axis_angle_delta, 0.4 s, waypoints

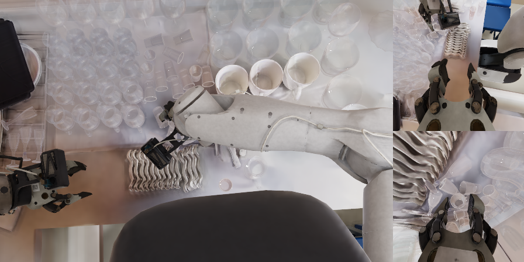R 407 52 36, 19 26 -95, 72 62 31, 46. L 255 249 166, 14 -75 -64, -98 -19 0, 44. Camera 187 12 954, 20 -1 -98, -6 -100 0

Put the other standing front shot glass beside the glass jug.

right rotation: 0.50 0.84 0.20 0.2; gripper: 2.2
left position: 0.0 0.0 0.0; gripper: 4.4
